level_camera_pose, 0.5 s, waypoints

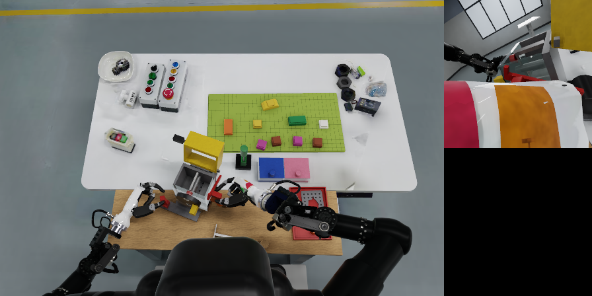R -31 1040 310, -100 8 1, 5 44 90, 37, tips -71 108 181, -80 173 201, -69 120 145, -87 120 134, -108 124 127. L -209 1113 326, 99 -12 9, -7 12 99, 30, tips -1 140 171, 4 195 183, 17 144 132, 32 153 122, 53 161 116. Camera 1207, -1 91 41, 100 2 0
R492760327400508501505544590037t500500500i500500500m500500500r500500500l500500500 L448778332599488509493512599030t500500500i500500500m500500500r500500500l500500500

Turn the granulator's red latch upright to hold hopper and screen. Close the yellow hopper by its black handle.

R492760327400508501505544590042 L448772336600491503498511599036t500501500
